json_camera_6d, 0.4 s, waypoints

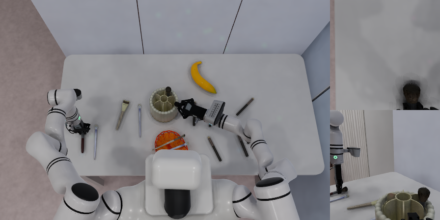R 48 -25 1229, -86 -33 40, 46 -83 31, 0. L -368 99 1303, -2 44 90, 100 -6 5, 14. Camera 1269, 0 -35 -94
{"right": {"position": [0.048, -0.025, 1.229], "rotation": [-0.227, -0.447, -0.865, 0.465, -0.830, 0.307], "gripper": 0.000}, "left": {"position": [-0.368, 0.099, 1.303], "rotation": [-0.082, -0.897, 0.434, 0.996, -0.064, 0.054], "gripper": 0.014}}

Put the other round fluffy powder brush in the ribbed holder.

{"right": {"position": [0.047, -0.025, 1.229], "rotation": [-0.229, -0.449, -0.864, 0.465, -0.830, 0.308], "gripper": 0.000}, "left": {"position": [-0.371, 0.100, 1.303], "rotation": [-0.089, -0.897, 0.432, 0.996, -0.071, 0.058], "gripper": 0.000}}
